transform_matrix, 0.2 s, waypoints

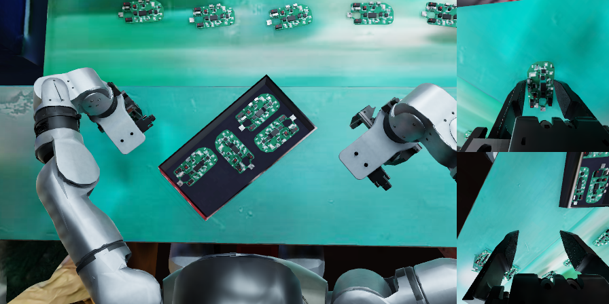R 224 -201 132, -11 13 -99, 77 64 0, 65. L 270 221 12, -18 -14 -97, -60 80 0, 43. Camera 154 -2 849, 8 4 -100, 0 -100 -4
right matrix: -0.629 0.769 -0.109 0.224 0.759 0.639 0.128 -0.201 0.168 -0.002 -0.986 0.132; gripper: 0.065
left matrix: -0.780 -0.599 -0.180 0.270 -0.583 0.801 -0.139 0.221 0.228 -0.004 -0.974 0.012; gripper: 0.043

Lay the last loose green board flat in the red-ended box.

right matrix: -0.628 0.771 -0.108 0.224 0.760 0.637 0.128 -0.201 0.167 -0.002 -0.986 0.132; gripper: 0.066
left matrix: -0.770 -0.611 -0.185 0.270 -0.598 0.791 -0.126 0.226 0.223 0.014 -0.975 0.017; gripper: 0.033
